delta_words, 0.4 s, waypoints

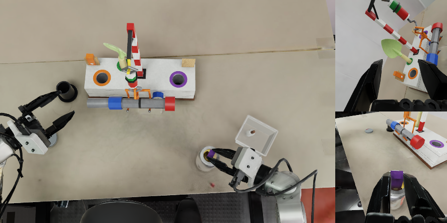R 108 793 135, -81 36 46, 49 2 87, 17. L -224 701 230, 77 10 63, 35 76 -55, 53. Camera 924, 0 96 29, 100 0 0

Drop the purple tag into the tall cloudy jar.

R left 1 down 1 near 2 tipaway 0 open 13 L right 0 open 1
